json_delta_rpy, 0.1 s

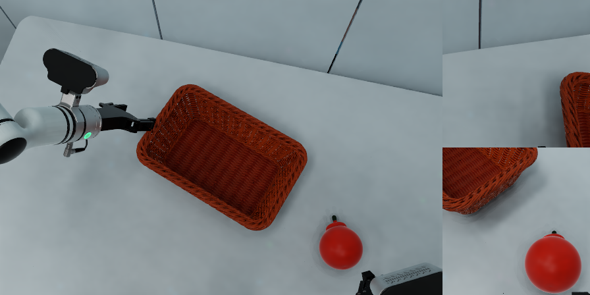R 259 -243 135, 45 22 -87, 44 -90 0, 0. L 471 227 142, 48 -29 -83, -30 -94 16, 62. Camera 160 -5 951, 33 7 -94, 20 -98 0

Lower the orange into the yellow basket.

{"left": {"position": {"x": -1.4, "y": -0.1, "z": -2.1}, "rotation": {"roll": 0.3, "pitch": 0.8, "yaw": -1.2}}}
